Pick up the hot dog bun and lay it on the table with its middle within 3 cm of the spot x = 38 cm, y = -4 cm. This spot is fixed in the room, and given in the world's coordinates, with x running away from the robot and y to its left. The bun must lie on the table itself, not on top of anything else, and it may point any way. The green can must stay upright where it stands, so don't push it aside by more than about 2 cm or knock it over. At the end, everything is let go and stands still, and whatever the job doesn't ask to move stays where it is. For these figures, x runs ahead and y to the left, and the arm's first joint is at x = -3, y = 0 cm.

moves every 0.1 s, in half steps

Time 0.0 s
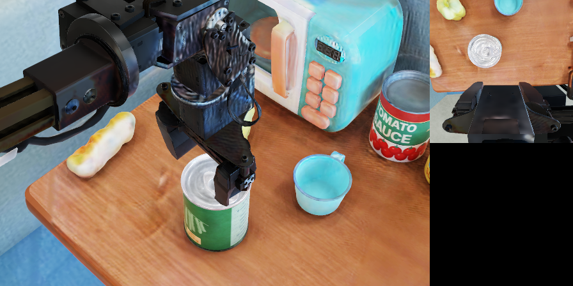C550 R499607329502600507435496576048

R485512523500498500500
R476528542496494499500
R466534559496490501500
R463540562494488502500
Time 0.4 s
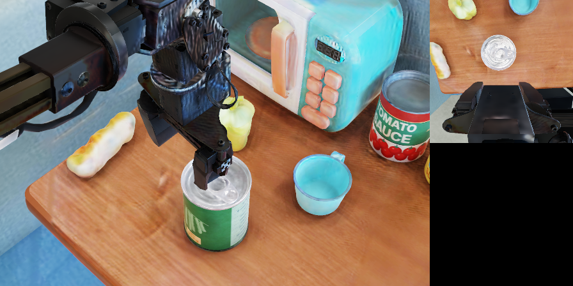C550 R493611337501600507434495575048

R465540563494488500500
R476528542496490499500
R478530541496490499500
R474534550496492499500
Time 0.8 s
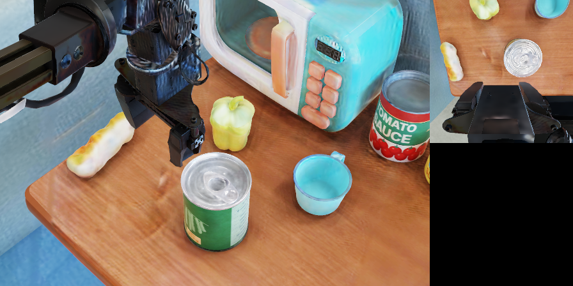C550 R488615344500600506431496573048

R468540560496490499500
R477532539496490499500
R475532540496490499500
R474536550496492499500
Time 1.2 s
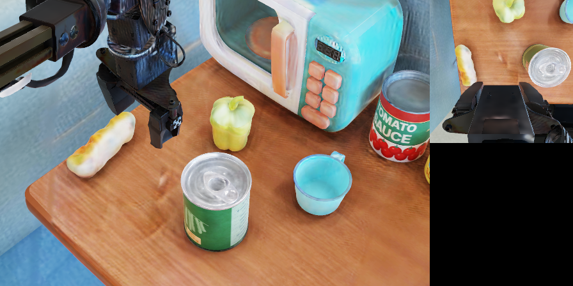C550 R483619353499600505428496570048

R468544560496490499500
R477536539496492499500
R477536537496494499500
R475538546496494499500
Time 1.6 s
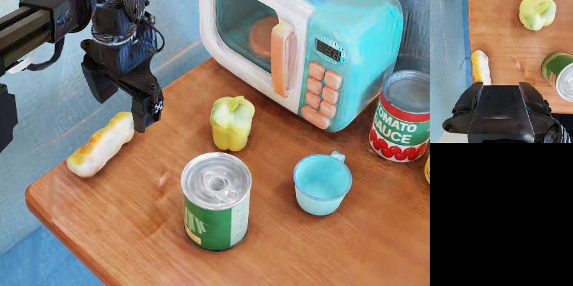C550 R477625364499600504425497567048

R473544546496492499500
R475542538496492499500
R484538527496494499500
R491534521498494499500
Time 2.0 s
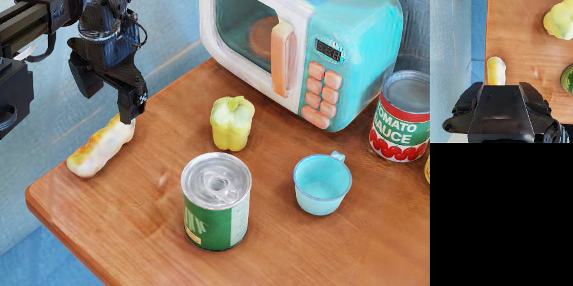C550 R473631370498600502423497563048

R496534516
R497530511
R501526510
R500522508498496499500
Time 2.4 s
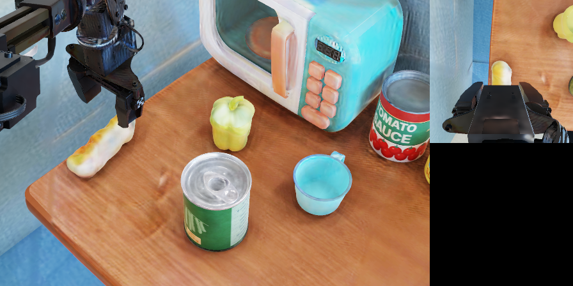C550 R471635372498600501422498563048

R500522508
R500522508
R500520508
R502516506
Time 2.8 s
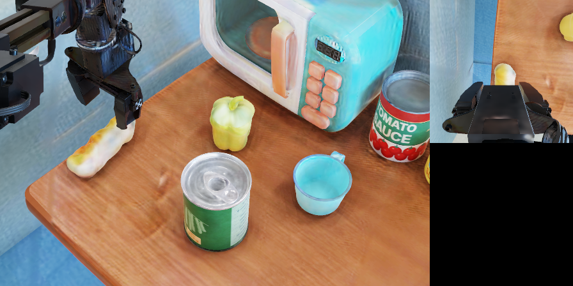C550 R471637373498600501421498562048

R503512503
R503510503
R505508503
R504510501
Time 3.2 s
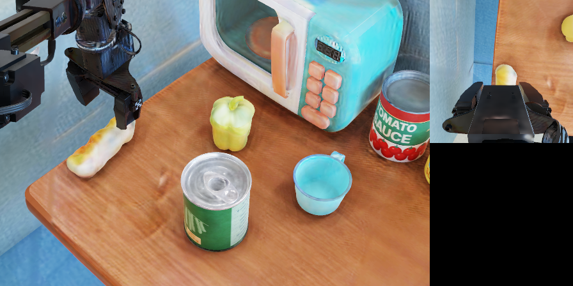C550 R471637374498600501421498562048

R504508501
R504504499
R504502499
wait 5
R511516495
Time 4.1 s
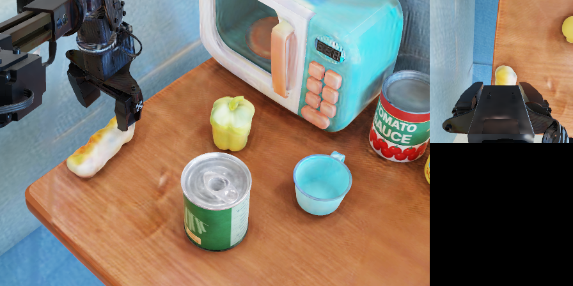C550 R471638374499600502421498561048

R523532492
R516542490
R512548491
R507540494
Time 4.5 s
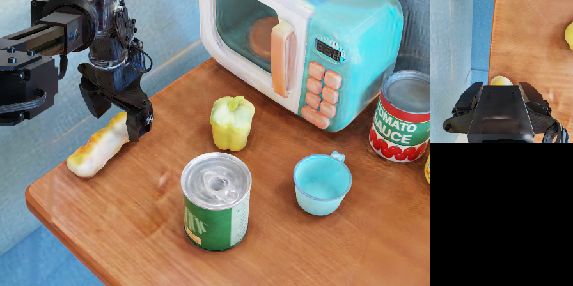C550 R473645375499600503421497562048

R502532493
R502518493496498501460
R502510493496498501460
R503504495498500501466
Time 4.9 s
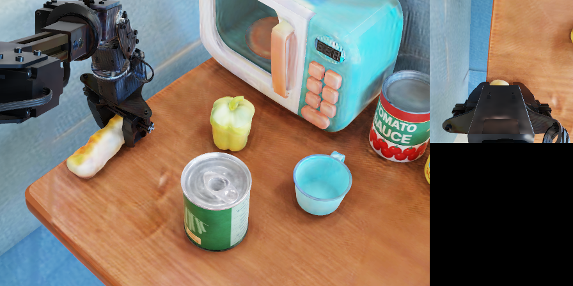C550 R473647375499600502421498561031

R503504495498500501470
R502504493498500501470
R503504495499500502471
R501490498
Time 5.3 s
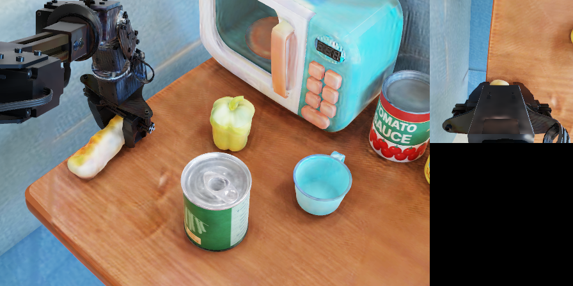C550 R473647374499600502420498561030

R503474503
R503462503500518500490
R501452502502536499490
R500448506504540499490
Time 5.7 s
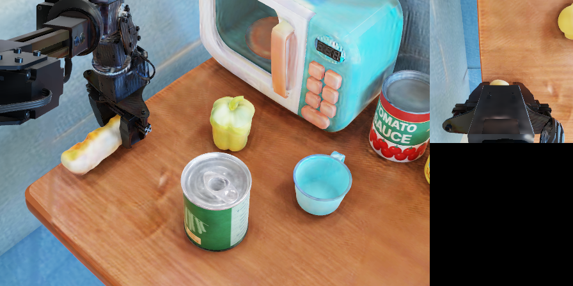C550 R473644373498600498431500572030

R500446508504540499490
R500464506504522499490
R500480506506504498490
R499486504
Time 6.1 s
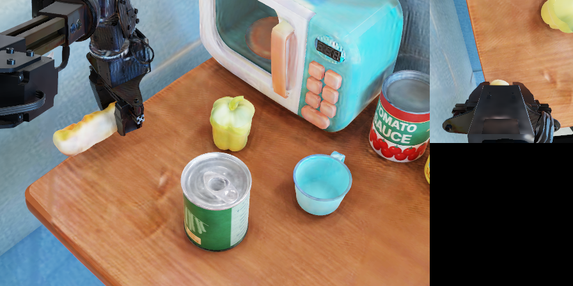C550 R473640373498600499441500581030

R499486504
R499488504
R499490502
R501490502
R499494502
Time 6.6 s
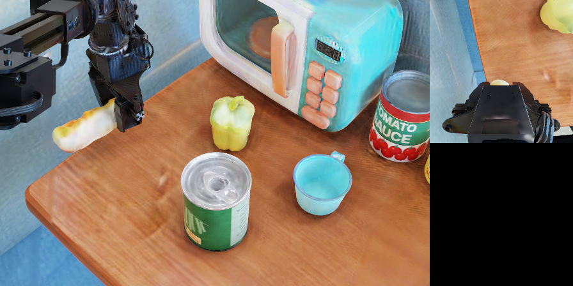C550 R473639374498600500441499581030

R498498501
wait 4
R516484500498508501490
R533466501500512500490
R554460494502516499490
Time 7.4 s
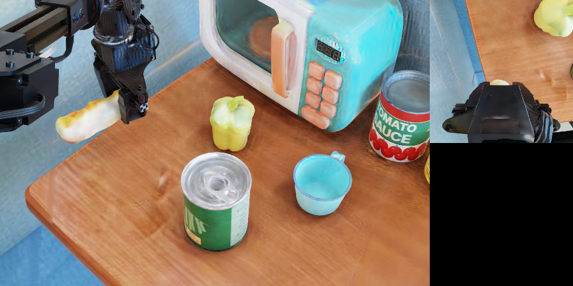C550 R476635374498600500445499583030

R570460482502520499490
R569462480502520499490
R569470473500520500490
R570474467500520500490
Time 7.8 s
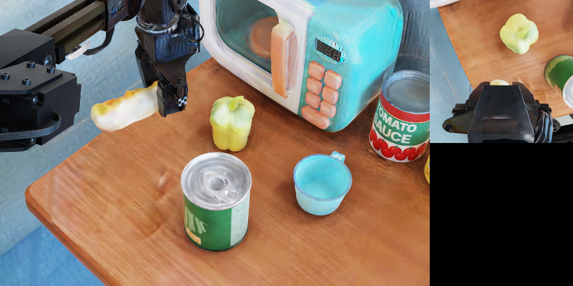C550 R488629370498600500455499589030

R571474465502520499490
R573480462500520500490
R574484458500520500490
R572484458500520500490
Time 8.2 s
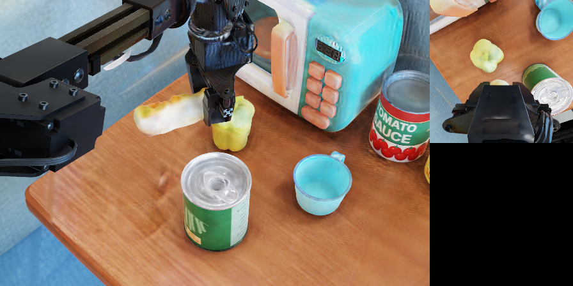C550 R500625363498600501468499595030

R571486454500520500490
R572492452500520500490
R570492452500518500490
R570496450500518500490
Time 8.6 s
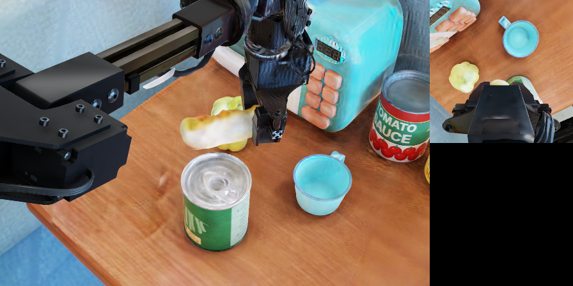C550 R513624355499600501480499598030

R570500450500518500490
R568504451500520500490
R567514449500520500490
R565522450501518502490
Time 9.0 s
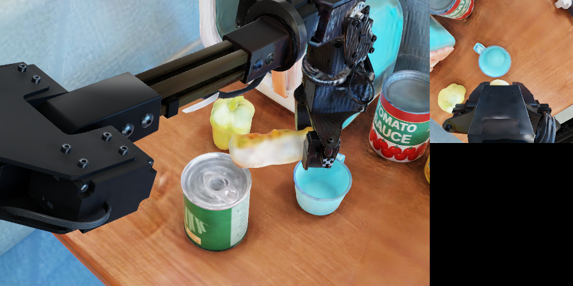C550 R523623348500600502491498600030

R563528450499518502490
R559546455499520502490
R552558461501520502490
R543562466499518502490
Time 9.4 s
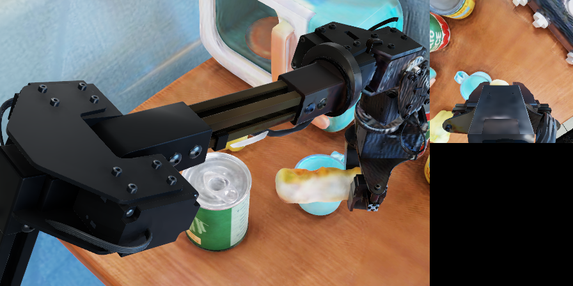C550 R535630340501600502504498600030

R525566477499516502490
R511566489499516502490
R503556495499512504490
R501550498497508505490
